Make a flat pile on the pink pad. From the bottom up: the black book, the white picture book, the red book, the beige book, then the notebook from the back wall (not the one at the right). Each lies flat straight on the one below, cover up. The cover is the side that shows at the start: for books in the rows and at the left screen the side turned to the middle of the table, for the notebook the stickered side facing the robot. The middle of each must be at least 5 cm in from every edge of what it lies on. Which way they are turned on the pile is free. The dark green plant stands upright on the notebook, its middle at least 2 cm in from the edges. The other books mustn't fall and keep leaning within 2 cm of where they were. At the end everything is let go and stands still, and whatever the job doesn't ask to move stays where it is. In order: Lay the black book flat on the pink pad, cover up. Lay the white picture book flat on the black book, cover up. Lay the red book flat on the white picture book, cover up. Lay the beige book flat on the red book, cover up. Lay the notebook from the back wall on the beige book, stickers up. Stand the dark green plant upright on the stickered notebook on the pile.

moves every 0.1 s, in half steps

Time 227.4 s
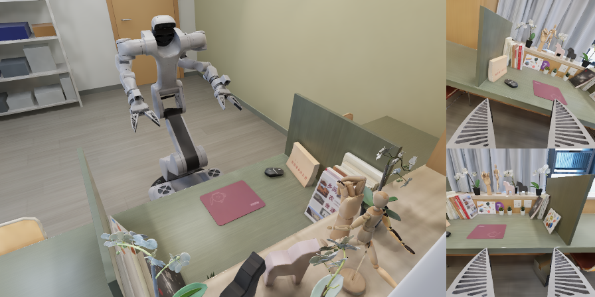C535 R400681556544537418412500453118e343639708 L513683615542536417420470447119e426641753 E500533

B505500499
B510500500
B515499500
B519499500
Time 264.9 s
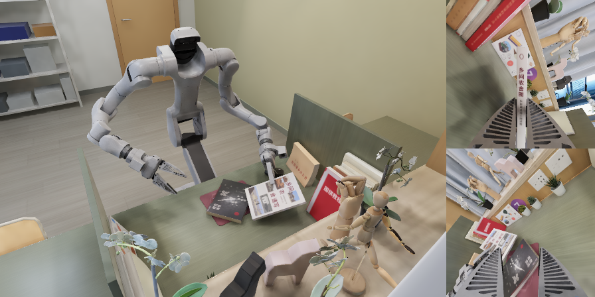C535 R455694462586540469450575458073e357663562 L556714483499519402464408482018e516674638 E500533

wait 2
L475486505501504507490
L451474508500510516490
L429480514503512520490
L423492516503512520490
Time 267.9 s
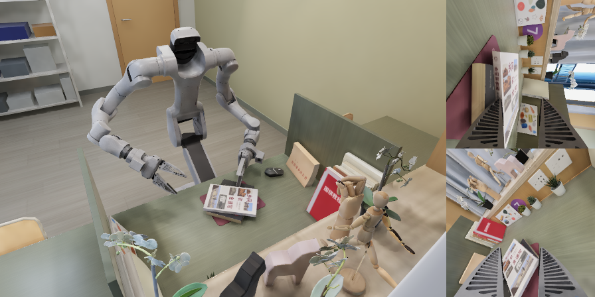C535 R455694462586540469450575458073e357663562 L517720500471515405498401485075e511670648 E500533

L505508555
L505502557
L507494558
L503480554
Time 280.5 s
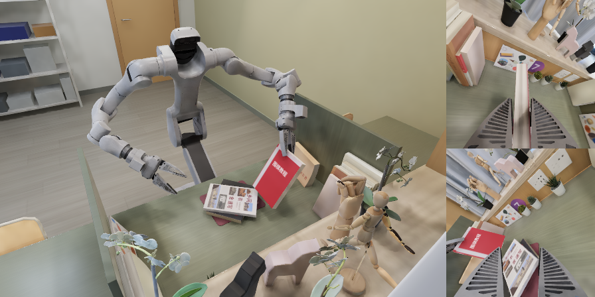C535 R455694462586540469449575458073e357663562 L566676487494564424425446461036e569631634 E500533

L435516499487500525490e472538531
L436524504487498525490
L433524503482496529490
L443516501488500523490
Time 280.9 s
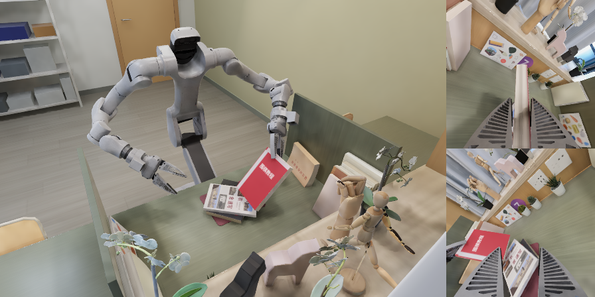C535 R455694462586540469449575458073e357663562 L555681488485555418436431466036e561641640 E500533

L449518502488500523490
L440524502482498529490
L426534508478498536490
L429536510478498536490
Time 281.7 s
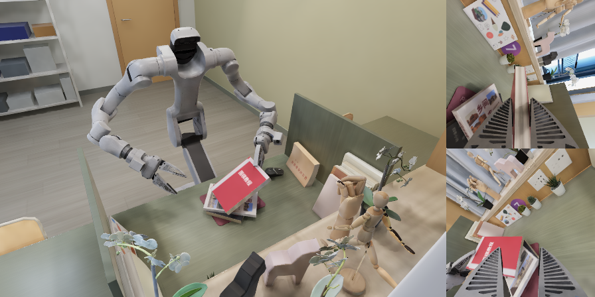C535 R455694462586540469449575458073e357663562 L535696490472523407470406486034e537660648 E500533

L459550510480496533490
L468556508482498529490
L482556504489498517490
L496548498494498506490
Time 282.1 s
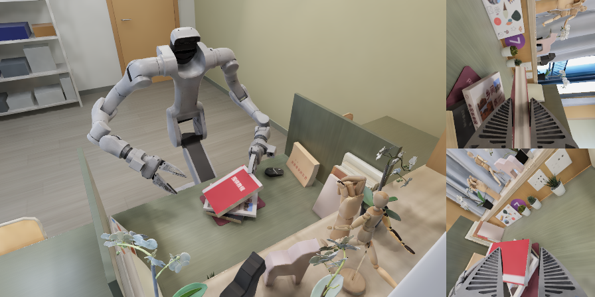C535 R455694462586540469449575458073e357663562 L529708492471510405485401494034e532664646 E500533

L501534494
L500538496
L494544499
L493544501
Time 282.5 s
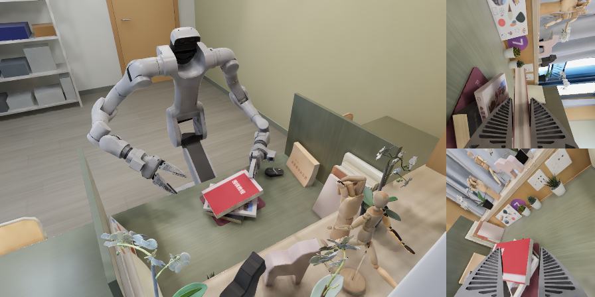C535 R455694462586540469449575458073e357663562 L530715492472509404486401495034e533666643 E500533

L493538501502502501515
L494534499502502501515
L492514498500502500528
L496488495497500501517
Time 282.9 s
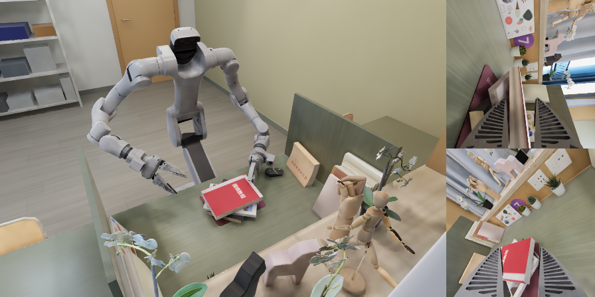C535 R455694462586540469449575458073e357663562 L530720492471510405486401494057e533667641 E500533

L497480501497500501521
L499482506499500502515
L500496521500502500508
L502510535
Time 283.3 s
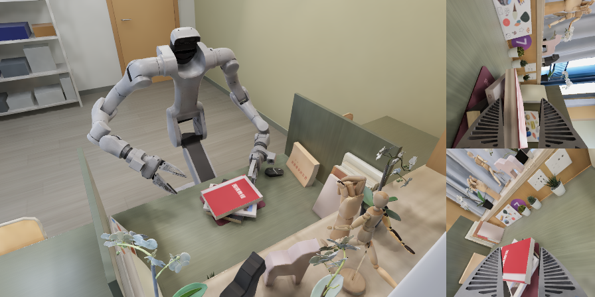C535 R455694462586540469449575458073e357663562 L531719494472509405485401495075e533666643 E500533

L506510544e496490520
L508506549e493486526
L505502550
L504504552
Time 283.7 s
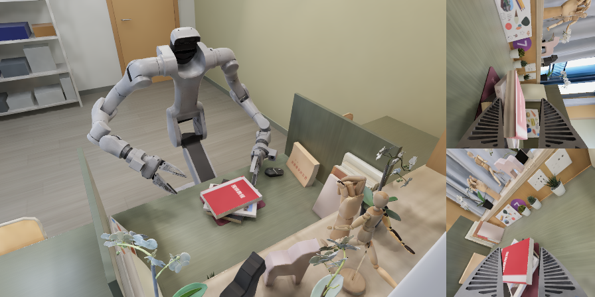C535 R455694462586540469449575458073e357663562 L534719503472509404485401495075e533662648 E500533

L506496553
L505488557
L502470551
L500458546
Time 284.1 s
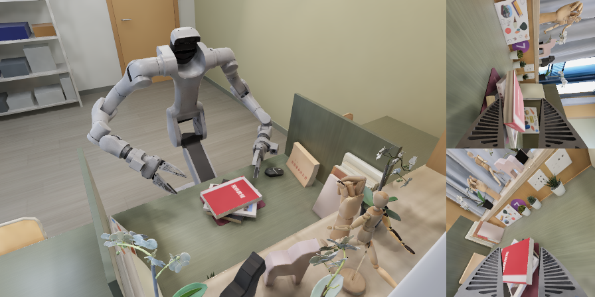C535 R455694462586540469449575458073e357663562 L538715513472509404485401495075e533657655 E500533

L496446537
L495442531
L488464518
L486492509
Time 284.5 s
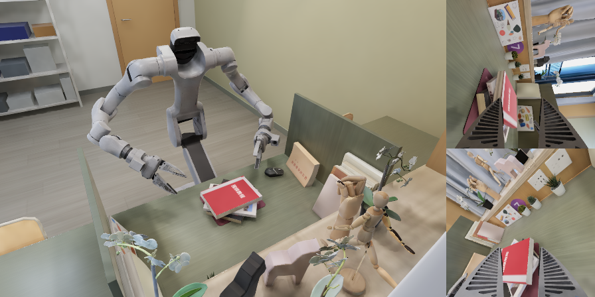C535 R455694462586540469449575458073e357663562 L538706517472509405485401495075e532651660 E500533

L490500502
L493500501
L493500501
L493498501
L495498502
L496500500
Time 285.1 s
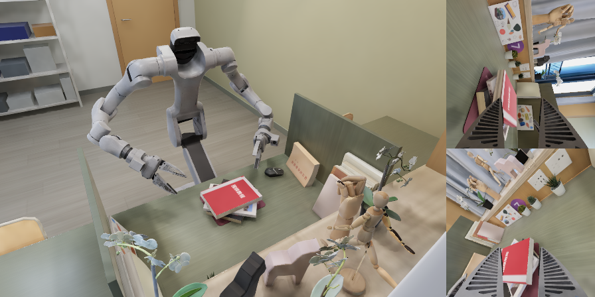C535 R455694462586540469449575458073e357663562 L537706517471509405485401495075e532651661 E500533

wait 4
L511498508508502489500
L525494518515504476500
L528490524518506471500
L527492526521506470500
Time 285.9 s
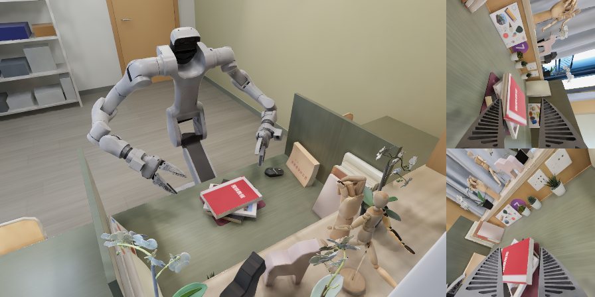C535 R455694462586540469449575458073e357663562 L543705520471524407470406485075e534645664 E500533

L527490526521506468496
L527490526521506468495
L528488524522506471500
L531488523522506471500
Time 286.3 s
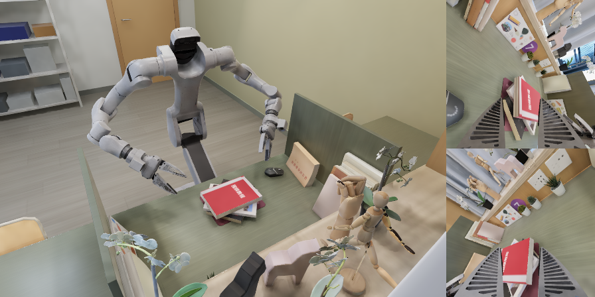C535 R455694462586540469449575458073e357663562 L550702525476543413450418473070e537635668 E500533

L532486521521508468500
L533486522521508468500
L534484521521506470495
L536484522521506470495
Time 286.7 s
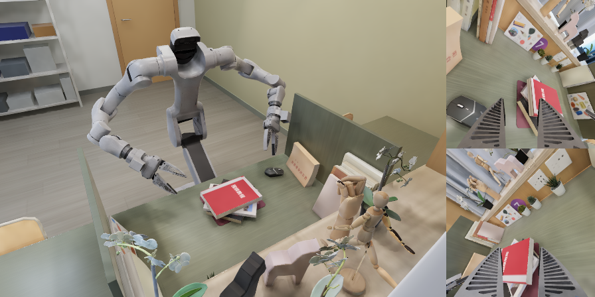C535 R455694462586540469449575458073e357663562 L558699529484560422432436464066e541627669 E500533

L539484521521508468495
L541486520521508468500
L545488517521506468500
L550488518521506468500
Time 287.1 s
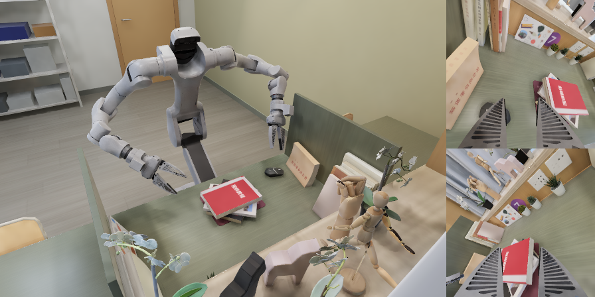C535 R455694462586540469449575458073e357663562 L567696533496574433419458459063e547619667 E500533

L552488517521508468500
L555490516521508468500
L560496514521506470494
L566500513521506470494
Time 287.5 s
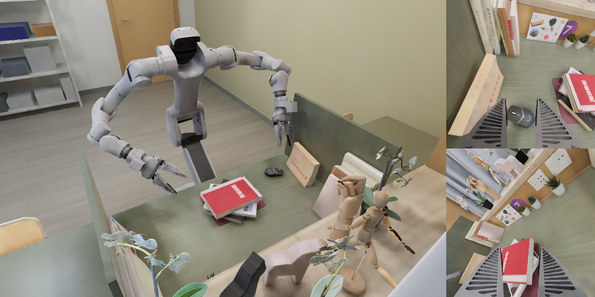C535 R455694462586540469449575458073e357663562 L579695536510582444411483458058e554612662 E500533

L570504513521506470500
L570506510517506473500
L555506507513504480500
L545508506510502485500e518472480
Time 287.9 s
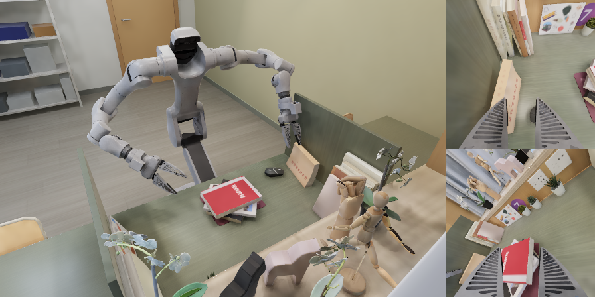C535 R455694462586540469449575458073e357663562 L591697538522585453408502460056e559608656 E500533

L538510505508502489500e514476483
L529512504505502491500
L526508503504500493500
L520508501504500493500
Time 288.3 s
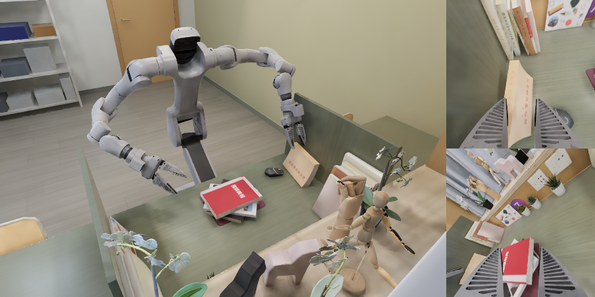C535 R455694462586540469449575458073e357663562 L596699539527586456408509462056e561605654 E500533

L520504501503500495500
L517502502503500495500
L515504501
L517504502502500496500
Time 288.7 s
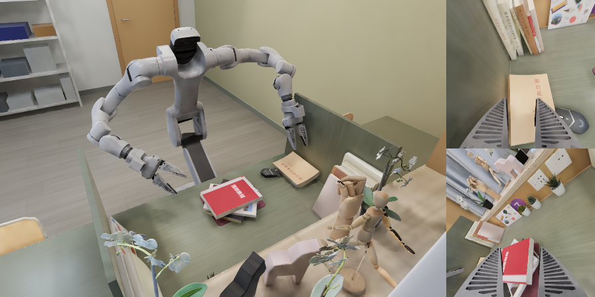C535 R455694462586540469449575458073e357663562 L599700539529586458408513462056e562605652 E500533

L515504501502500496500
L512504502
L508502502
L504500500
